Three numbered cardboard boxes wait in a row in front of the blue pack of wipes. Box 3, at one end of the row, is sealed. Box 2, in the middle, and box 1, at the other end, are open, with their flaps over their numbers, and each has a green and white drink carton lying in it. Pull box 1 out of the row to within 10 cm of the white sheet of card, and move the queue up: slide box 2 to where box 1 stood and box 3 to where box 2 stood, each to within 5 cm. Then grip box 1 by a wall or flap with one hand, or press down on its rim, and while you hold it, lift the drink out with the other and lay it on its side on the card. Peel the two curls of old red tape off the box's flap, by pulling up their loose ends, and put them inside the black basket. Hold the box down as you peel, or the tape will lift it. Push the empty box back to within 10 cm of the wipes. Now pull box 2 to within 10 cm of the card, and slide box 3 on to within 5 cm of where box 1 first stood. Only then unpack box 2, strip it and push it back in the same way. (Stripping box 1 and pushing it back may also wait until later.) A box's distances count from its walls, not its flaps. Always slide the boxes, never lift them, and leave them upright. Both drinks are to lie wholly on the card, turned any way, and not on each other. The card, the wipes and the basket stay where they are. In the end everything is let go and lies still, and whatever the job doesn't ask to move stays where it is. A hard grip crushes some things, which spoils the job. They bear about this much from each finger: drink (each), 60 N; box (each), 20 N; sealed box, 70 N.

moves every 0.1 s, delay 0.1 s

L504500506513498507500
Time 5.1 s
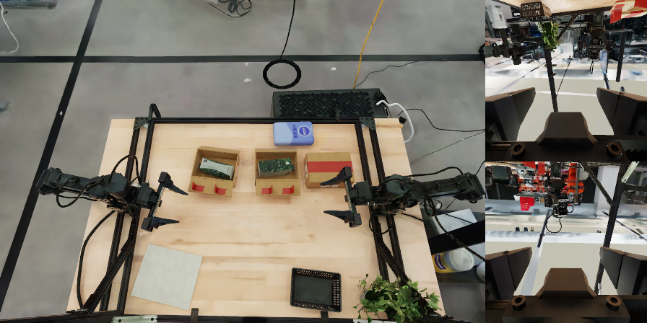C565 R551718316400498494506506400080 L446716307597504477523494597080

L507501512526496514500
L509498516532497516500
L510501517531499518500
L512502518531502519500
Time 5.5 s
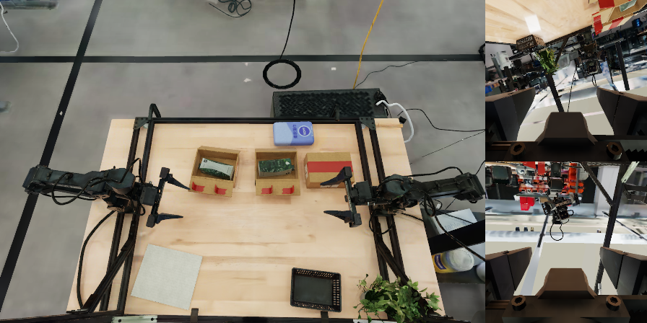C565 R551718316400498494506506400080 L450716312594531487525463590080

L513503518530504521500
L514505519529507522500
L514505520528508523500
L514508521526511524500
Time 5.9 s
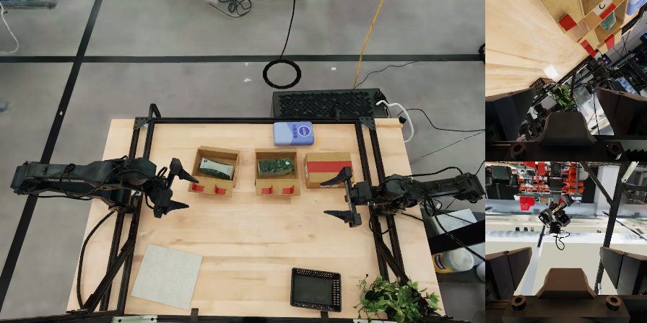C565 R551718316400498494506506400080 L455718320579562498547442566080

L515509521524513525500
L515511524521516526500
L516514524518518527500
L514517526514520527500
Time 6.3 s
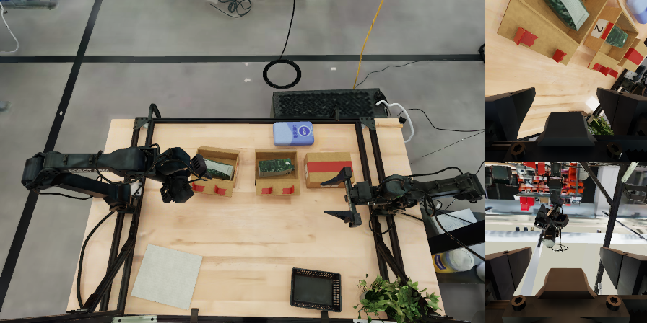C565 R551718316400498494506506400080 L460724329551586505579451536080

L512519525511522528500
L510523527506523528500
L509525527503525528500
L508529525502522524500
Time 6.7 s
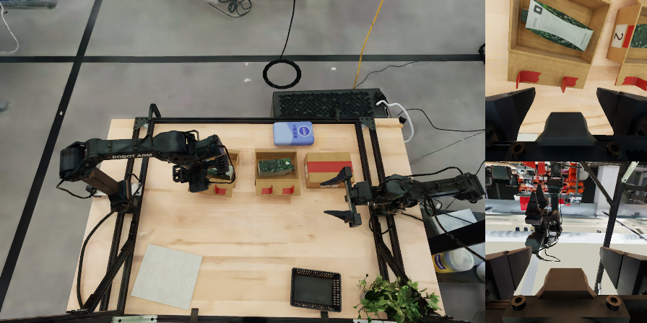C565 R551718316400498494506506400080 L464731338521598503598479507080

L507531522501519520500
L506531514501510511500
L504530508500503504500
L502518503
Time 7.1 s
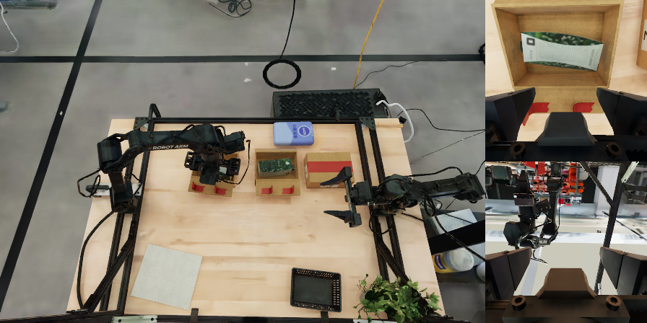C565 R551718316400498494506506400080 L466745345499600501599501485080

L500506501
hold
hold
hold
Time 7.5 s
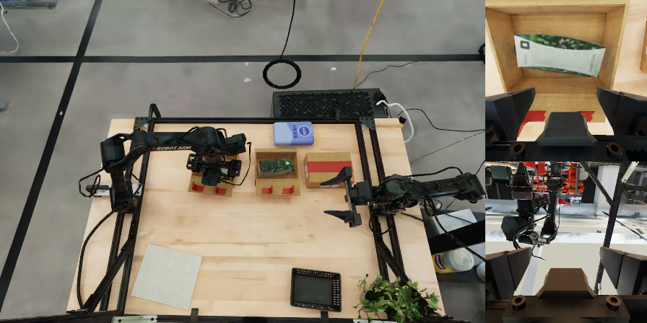C565 R551718316400498494506506400080 L466746346498600500599502486080

hold
L502509500501500499500
L505519500
L507518496500500499500
L508511492
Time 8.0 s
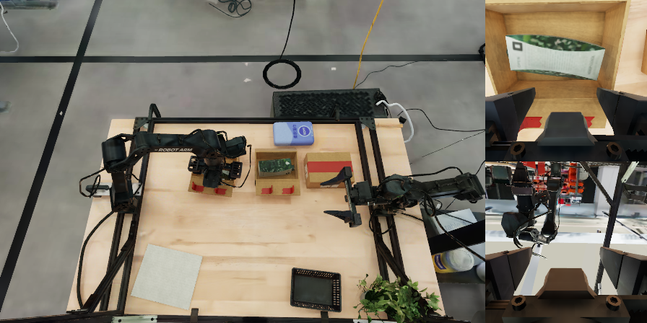C565 R551718316400498494506506400080 L468752345500600501599500486080

L510505481500499499500
L511502471500497500500
L513500463499495500500
L514500460499494500500
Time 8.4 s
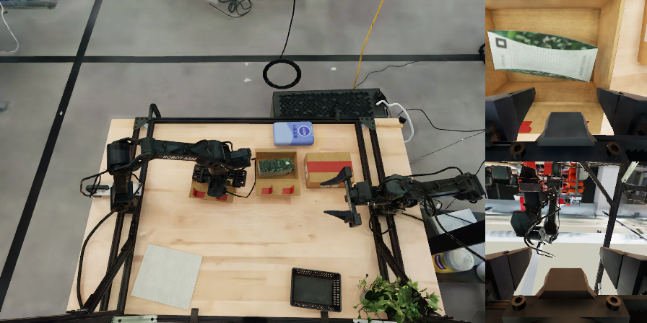C565 R551718316400498494506506400080 L472753335500600502599500489080

L513500459499494500500
L513500458499495500500
L512500457499497500500
L510500457
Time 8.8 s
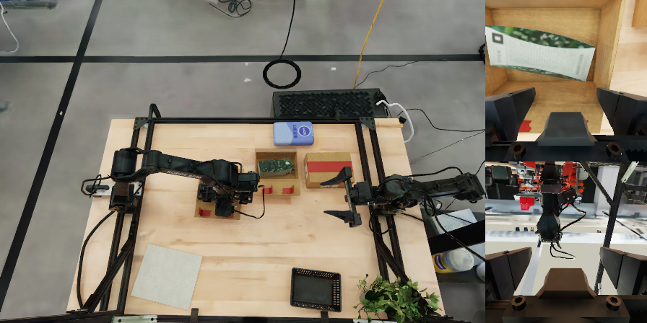C565 R551718316400498494506506400080 L477753321500600502600500495080

L510499458
L510499458
L510499457
L509500457
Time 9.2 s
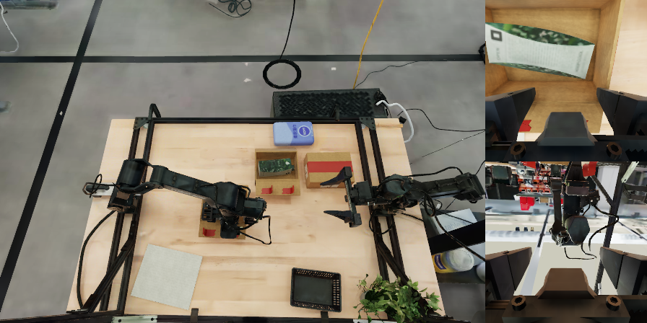C565 R551718316400498494506506400080 L481752304500600502600500496080

L509500462499500500500
L509500465
L505500481
L501500493
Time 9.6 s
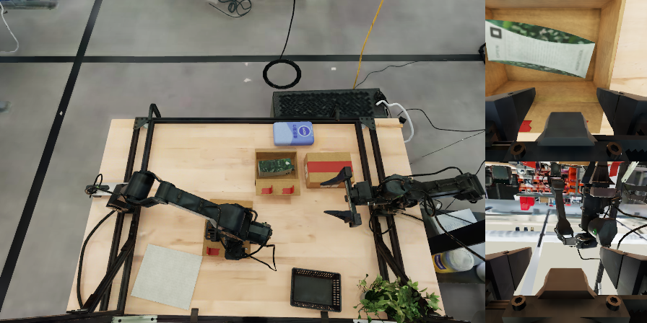C565 R551718316400498494506506400080 L485752289500600502600500496080

hold
hold
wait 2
R500507513506505492500 L498485502499496500500
R499515526512510484500 L497471505499492500500
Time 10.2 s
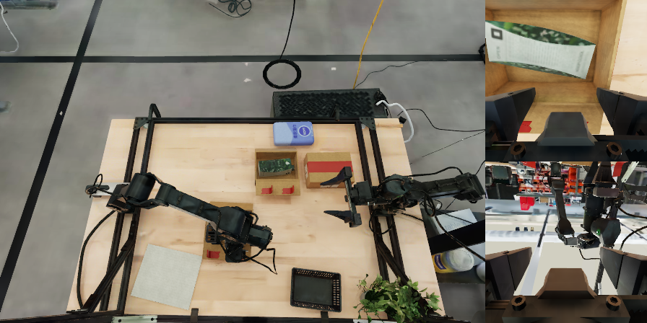C565 R551718317400500495505507400080 L485752289500600501600500496080

R503521538516514476500 L500460514498484498500
R507524543517515471500 L504459523497478498500
R514525545514514467500 L512472541496469497500
R520524544512513466500 L518487552496464496500
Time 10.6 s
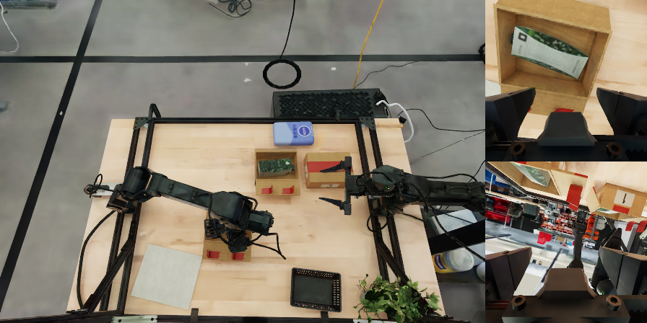C565 R554728334409537520492532405080 L486736298502600499597499526080

R529523542507511465500 L521497559496461496500
R534522538503509464500 L523497560495461496500
R542519533497508463500 L522498560495462497500
R546516526492506463500 L522498561495462497500
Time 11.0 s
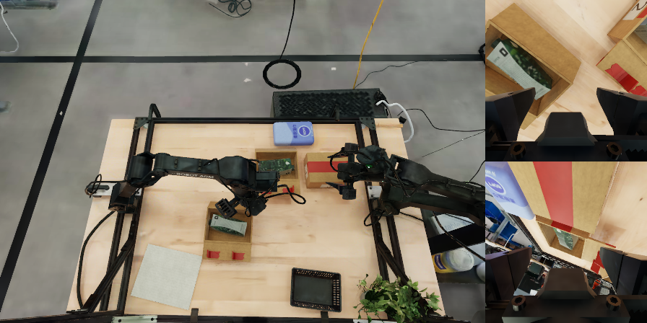C565 R568736350442574533498540408080 L496736323508600497569496573080

R551509518484504467500 L522500560496462496500
R552504510478503470500 L522501559496462496500
R548503504475503475500 L519510552496467497500
R544504502475502478500 L516517545496472497500
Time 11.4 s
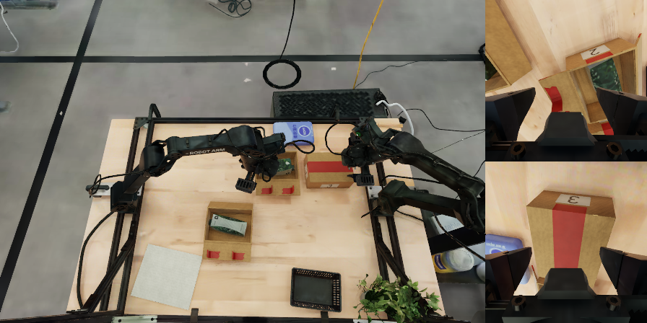C565 R588740354482598511506512401080 L504737346514599498523498597080

R529514502485501488500 L512522533497480498500
R515523504495500496500 L510522525498485498500
R505517502 L506512512500493499500
R502506501 L502504504
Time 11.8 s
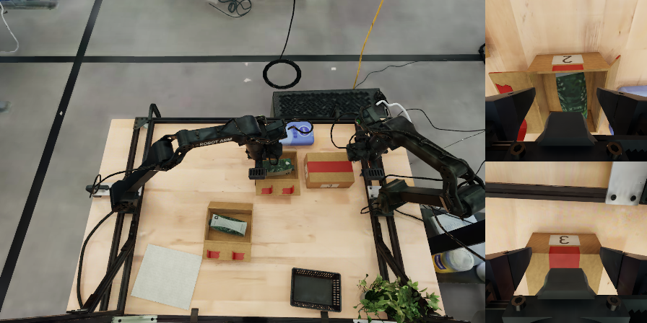C565 R596746356492600498505499400080 L508746357516599499502500600080

hold
hold
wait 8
R500511500 L500510499499499500500
R500523499499501500500 L499520500499498501500
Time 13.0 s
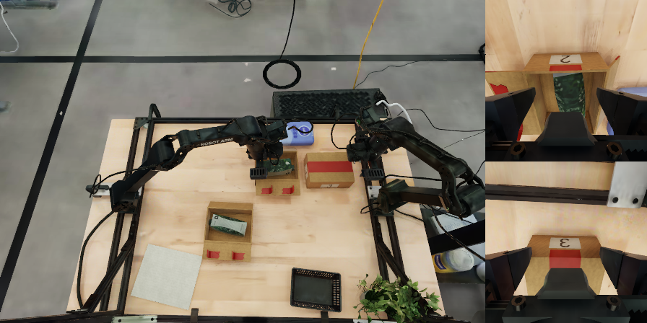C565 R596747355492600498505498400080 L508747356516599500502500600080

R496525498 L495521500
R491519499 L491517500
R481510499500502500500 L481509503
R473504498500505500500 L472504505500501500500
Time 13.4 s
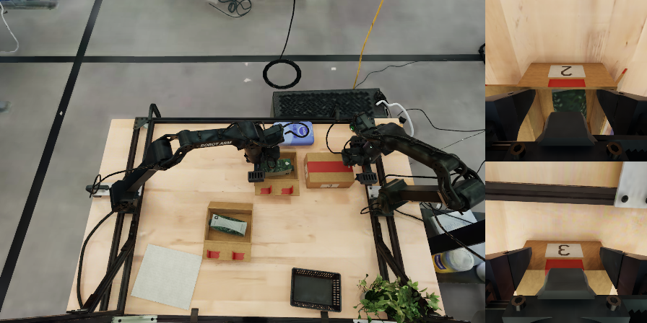C565 R593755355493600497504497400080 L504753356516599499500501600080

R463501497500507500500 L463504507500502501500
R457500497500508500500 L459504508
R454499500501506500500 L456502507500502501500
R454499503 L456502504
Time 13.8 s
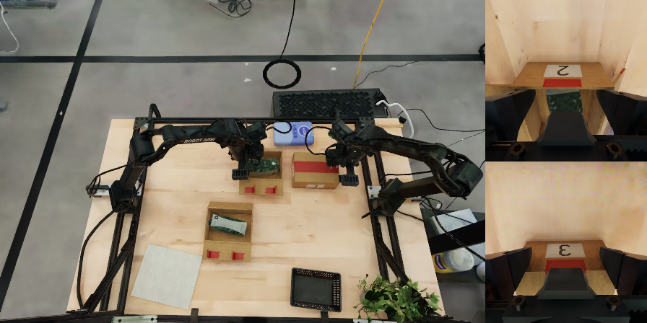C565 R577755354493600498494497400080 L488753359515599499503501600080

R454499505 L456502503
R454500504 L456502503
R454499505500499500500 L456503502
R453499506500497500500 L456502502
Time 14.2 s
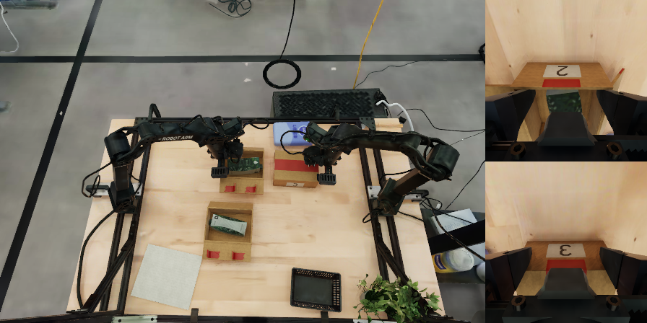C565 R558755355493600498494498400080 L471753360515599499503501600080

R460499508500496500500 L455503502500500501500
R465499508500495500500 L456502502
R481500505500496500500 L459503502
R493500501 L463502502
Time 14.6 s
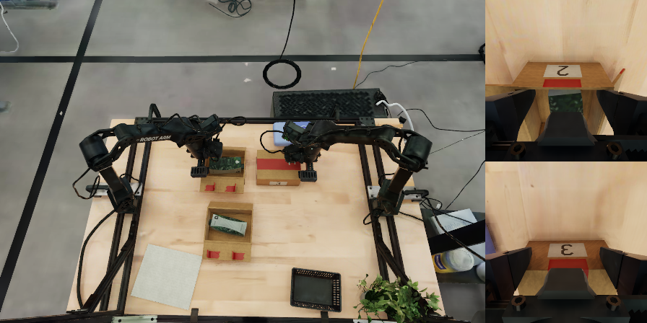C565 R546755358494600498500498400080 L456753360515599499503501600080

L480501501
L494501500
hold
hold
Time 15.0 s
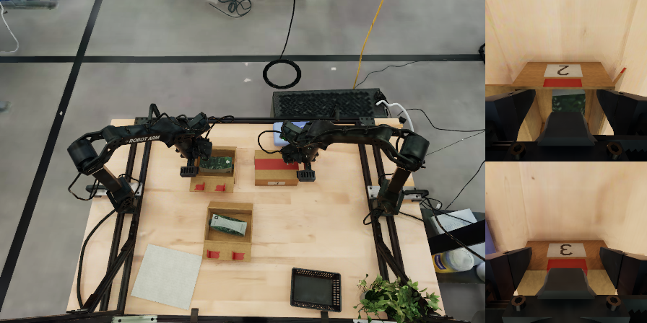C565 R545755358494600498501498400080 L449754361516599498504501600080

hold
hold
R505484497500501503500 L500486499
R509469495500501505500 L502472497500502500500
R503463484500500510500 L507460490500504499500
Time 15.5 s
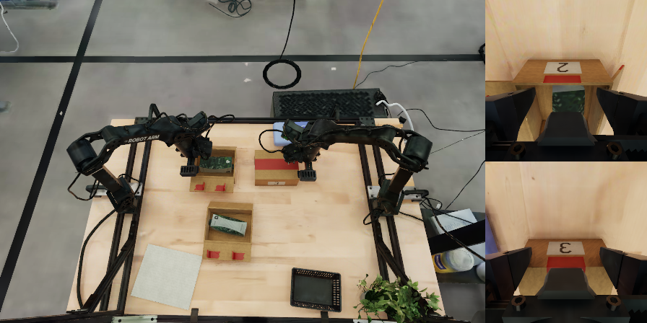C565 R546750357490599498500498400080 L449749360515599498504501600080

R495465475501500514500 L510458482500505499500
R477479461501500520500 L518469467500505498496
R465492452501501524500 L524484455499505497500
R457498446501500526500 L528495448499505497500
